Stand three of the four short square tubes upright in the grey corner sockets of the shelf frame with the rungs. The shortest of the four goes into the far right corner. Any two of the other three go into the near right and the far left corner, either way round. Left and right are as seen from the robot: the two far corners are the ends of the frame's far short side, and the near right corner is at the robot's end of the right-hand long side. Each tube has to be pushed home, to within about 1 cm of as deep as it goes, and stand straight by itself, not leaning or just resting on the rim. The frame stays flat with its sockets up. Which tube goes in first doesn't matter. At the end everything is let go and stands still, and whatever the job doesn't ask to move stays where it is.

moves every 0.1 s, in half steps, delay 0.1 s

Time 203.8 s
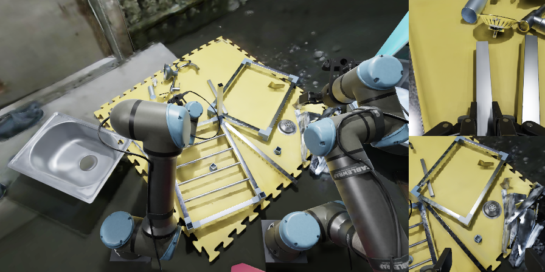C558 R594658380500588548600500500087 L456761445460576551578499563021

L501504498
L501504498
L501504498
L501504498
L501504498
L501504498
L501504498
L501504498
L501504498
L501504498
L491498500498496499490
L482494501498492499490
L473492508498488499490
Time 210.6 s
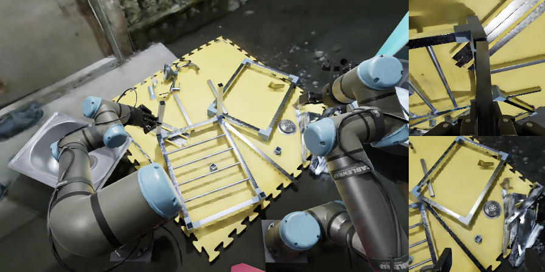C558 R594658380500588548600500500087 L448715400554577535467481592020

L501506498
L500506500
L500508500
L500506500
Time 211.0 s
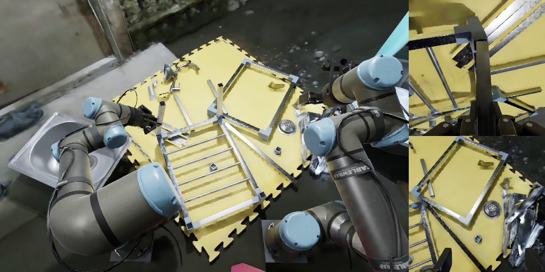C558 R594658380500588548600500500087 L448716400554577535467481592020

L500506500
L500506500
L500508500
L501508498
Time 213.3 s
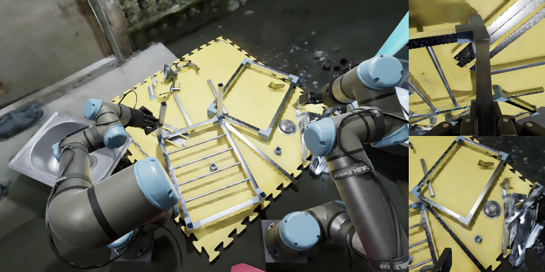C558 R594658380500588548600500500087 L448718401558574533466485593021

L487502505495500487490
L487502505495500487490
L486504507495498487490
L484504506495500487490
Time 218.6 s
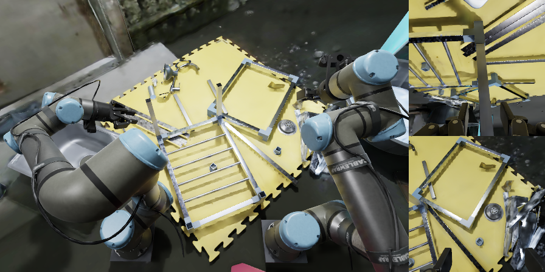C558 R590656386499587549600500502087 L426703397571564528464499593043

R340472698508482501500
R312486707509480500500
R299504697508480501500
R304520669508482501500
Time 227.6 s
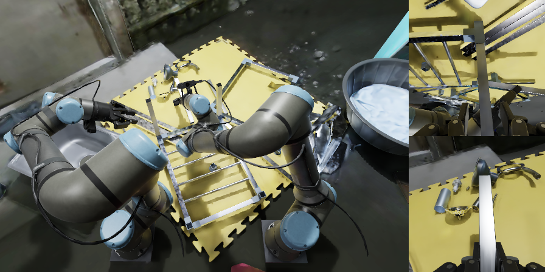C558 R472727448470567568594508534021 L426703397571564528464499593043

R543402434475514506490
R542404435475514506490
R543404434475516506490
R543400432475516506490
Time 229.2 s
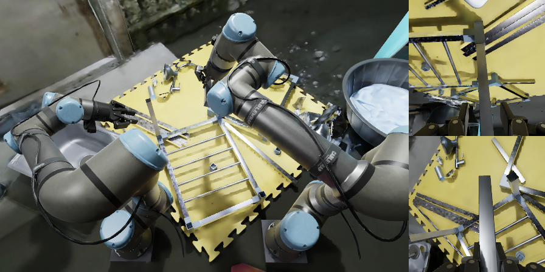C558 R503659400475593526594530485021 L426703397571564528464499593043

R529434458485510504490
R512472483495504502490
hold
hold
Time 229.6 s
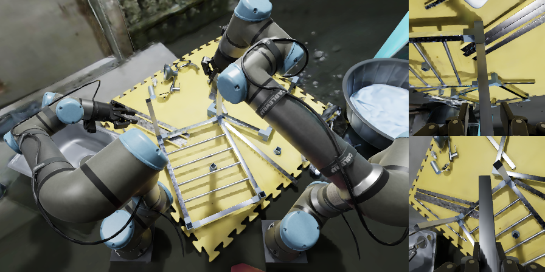C558 R507648394474595519593530477021 L426703397571564528464499593043

hold
hold
R510508491496504500490
R534532473486512502490
R569568443472522505490
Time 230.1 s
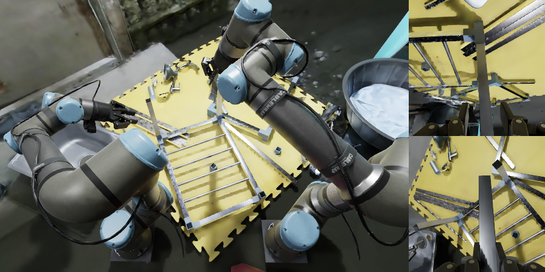C558 R509650392474595517592529474021 L426703397571564528464499593043

R600602413459534508490
R620624383448544510490
R624636358440554511490
R619642341433558512490
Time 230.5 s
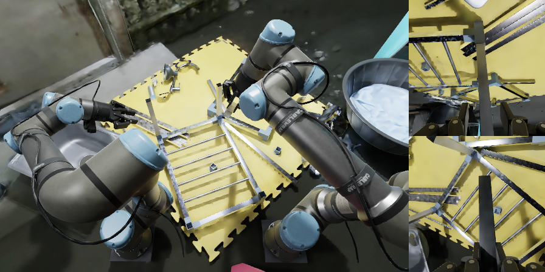C558 R526668376471596498582524449021 L426703397571564528464499593043

R605640332433562512490
R587630335435560513490
R566616348440558513490
R544596371447550511490
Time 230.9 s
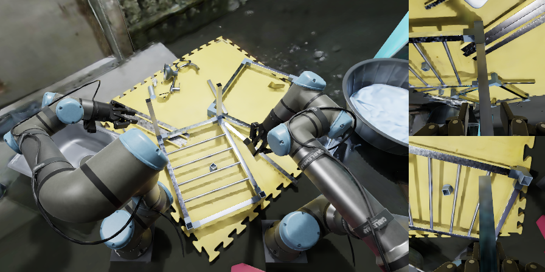C558 R546696342456585471551497414021 L426703397571564528464499593043

R529574399459540508490
R515544437476524505490
R508518473490510502490
R501504494
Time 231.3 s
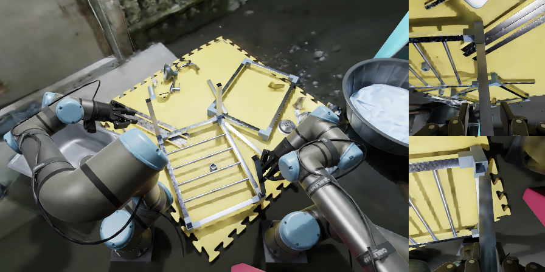C558 R549706329447577464535481408021 L426703397571564528464499593043

R500500500
hold
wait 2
R505510504
R517528512
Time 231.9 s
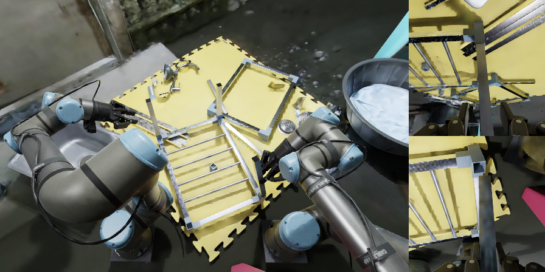C558 R549706329447577464535481408021 L426703397571564528464499593043

R520536513499502502490
R514524508
R503508503
hold
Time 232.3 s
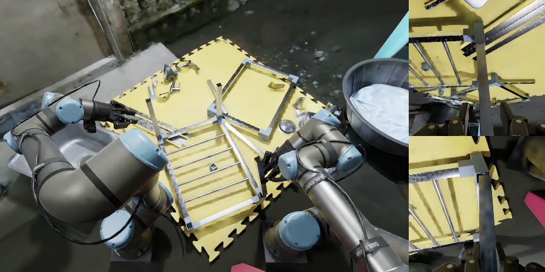C558 R552711330446576464535481408021 L426703397571564528464499593043

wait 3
R500502500
R500504500
R501506498
R500506500
R500506500
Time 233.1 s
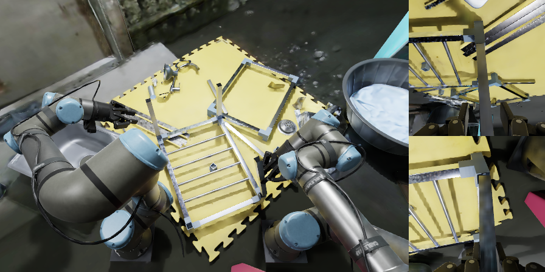C558 R552711330446576464535481408021 L426703397571564528464499593042

R500506500
R501506498
R500506500
R500506500
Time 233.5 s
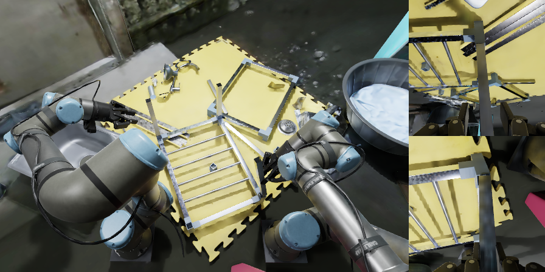C558 R552712330446576464535481408021 L426703397571564528464499593042

R500506500
R500506500
R500504500
R500506500
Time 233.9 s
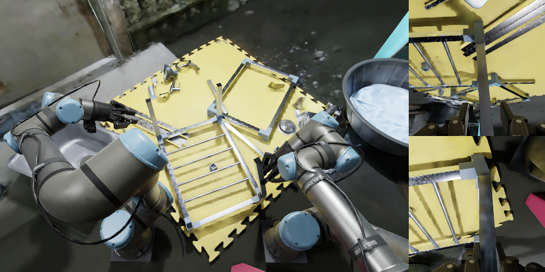C558 R552713331446576464535481408021 L426703397571564528464499593042

R501506498
R500506500
R500506500
R500506500
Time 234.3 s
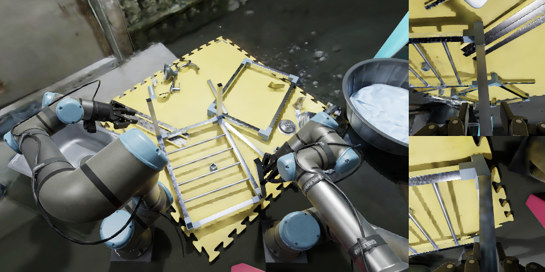C558 R552714331446576464535481408021 L426703397571564528464499593042

R501506498
R500506500
R500500500
hold
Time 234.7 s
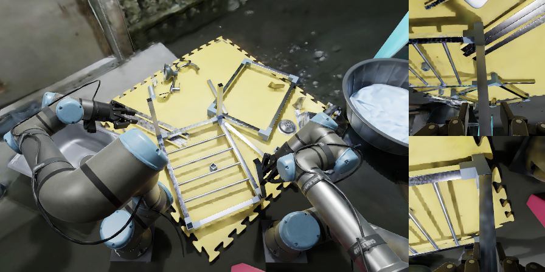C558 R552715331446576464535482408021 L426703397571564528464499593042

R501498498
R500496500
hold
hold
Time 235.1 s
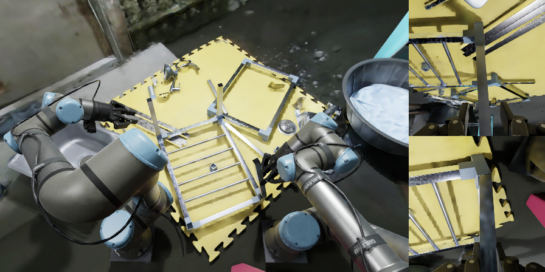C558 R552714330446576464535481408021 L426703397571564528464499593042

R497500501
R495502502
R492502503
R491502500
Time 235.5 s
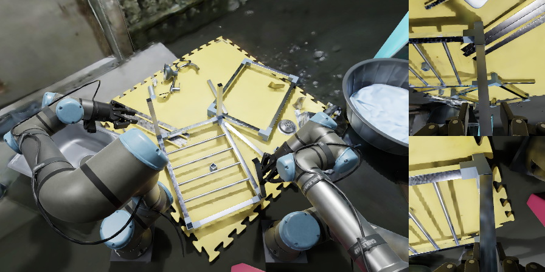C558 R551715331446576464535481408021 L426703397571564528464499593042

R494500499501498503490
R496502498
R503502497503500508490
R509502495504500511490
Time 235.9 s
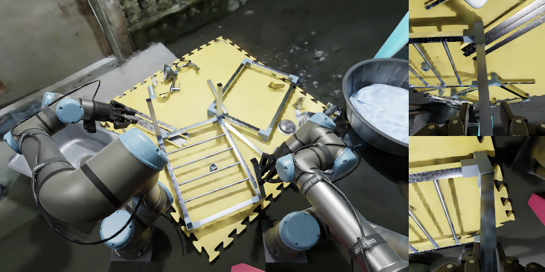C558 R550715331445576464536482408021 L426703397571564528464499593042

R514500493505500513490
R514500493506500511490
R516502494506500511490
R516502494505500513490
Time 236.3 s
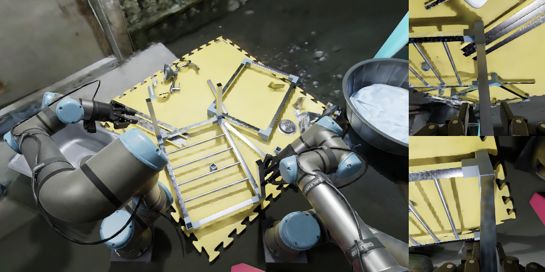C558 R552715330440573467537488408021 L426703397571564528464499593042

R515502496505500513490
R513504495503502512490
R513506495504500511490
R514506493504500511490
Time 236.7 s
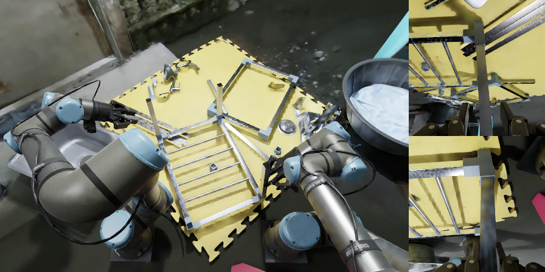C558 R555715329433568469537495407021 L426703397571564528464499593042

R516504494504500511490
R516504494504500511490
R511504496501500507490
R505506498
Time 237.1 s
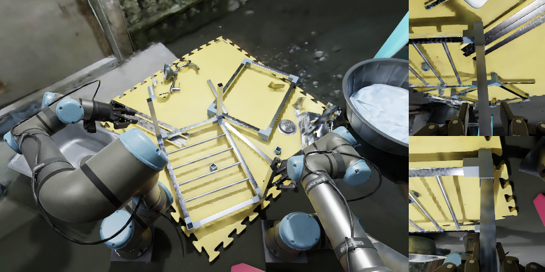C558 R558716328430565471538499407021 L426703397571564528464499593042

R503508499501500503490
R503512499
R503512499
R501508498
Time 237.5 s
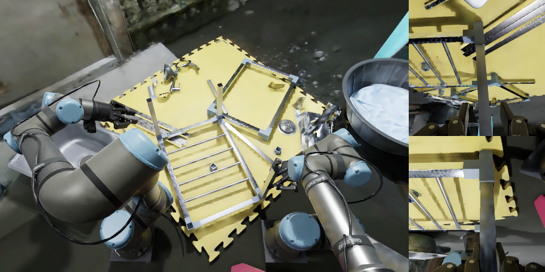C558 R558717328429564471538501407021 L426703397571564528464499593042

R501506498
R500506500
R500508500
R500508500
